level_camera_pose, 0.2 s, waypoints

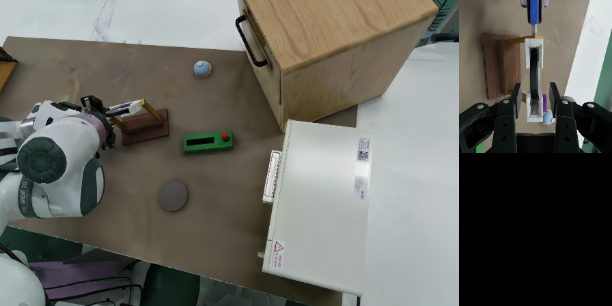R -444 575 334, -27 73 62, -10 -67 74, 36. L -567 664 394, 99 1 17, -12 -66 74, 15. Camera 810, -17 93 34, 98 18 0
R389644334473573562490433574036 L358666348599501517488434574015

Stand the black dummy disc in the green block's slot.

R388645334472573562489433574036 L358666348599501517488434574000
